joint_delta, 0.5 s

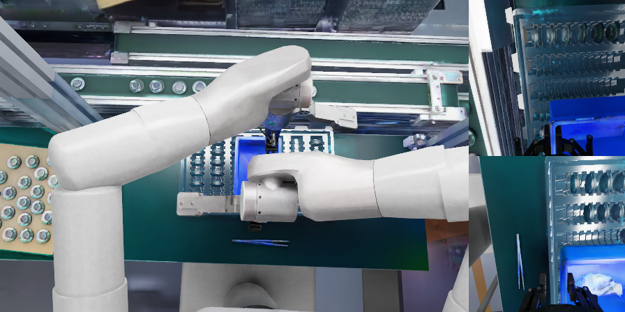R joints 115 10 -116 -114 111 57 -8, 267 18 102, 5 6 -100, 100 1 5, 28. L joints -107 3 117 -72 -55 57 -59, 423 -17 105, -5 0 -100, -100 -1 5, 6. Camera 183 53 961, 23 1 -97, 3 -100 0

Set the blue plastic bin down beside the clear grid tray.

R508502505498506505497502 L500500500498498500497494
